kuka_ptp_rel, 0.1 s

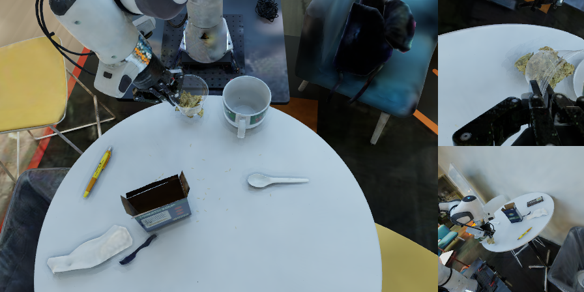R joints 1 -19 -21 -145 13 117 -42, 369 -68 91, -10 34 -94, -24 91 35, 7. Camera 814 39 725, -45 0 -89, 0 100 0

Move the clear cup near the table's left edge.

GRIP(7.6)
